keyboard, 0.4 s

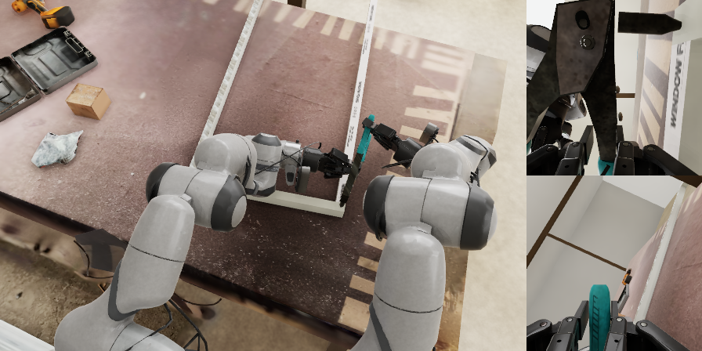R 304 999 799, -74 -7 67, 22 92 33, 27. L 281 1120 724, 98 5 -21, -5 100 0, 28. Camera 1220, 0 85 53, 100 0 0

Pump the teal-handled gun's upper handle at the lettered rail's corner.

R> d4 f20 w12 k3 j2 L> x28
